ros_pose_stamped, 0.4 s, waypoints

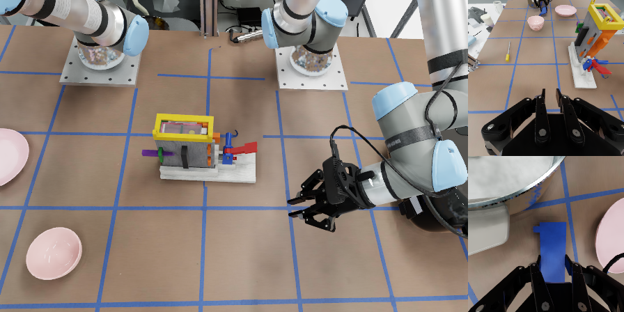R 619 -612 24, -25 6 -97, -94 21 25, 52. L 611 203 171, -2 -64 -77, -100 3 0, 27. Camera 826 17 823, -47 7 -88, 2 100 7
right_pose: {position: {x: 0.6189, y: -0.6115, z: 0.0238}, orientation: {x: 0.621, y: -0.773, z: -0.101, w: 0.078}}
right_gripper: {position: 0.0519}
left_pose: {position: {x: 0.6106, y: 0.2028, z: 0.1711}, orientation: {x: 0.654, y: -0.676, z: 0.235, w: 0.244}}
left_gripper: {position: 0.0273}

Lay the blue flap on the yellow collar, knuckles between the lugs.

right_pose: {position: {x: 0.6186, y: -0.5654, z: 0.0835}, orientation: {x: 0.606, y: -0.781, z: -0.137, w: 0.062}}
right_gripper: {position: 0.0122}
left_pose: {position: {x: 0.5988, y: 0.1683, z: 0.1928}, orientation: {x: 0.803, y: -0.462, z: 0.231, w: 0.297}}
left_gripper: {position: 0.0179}
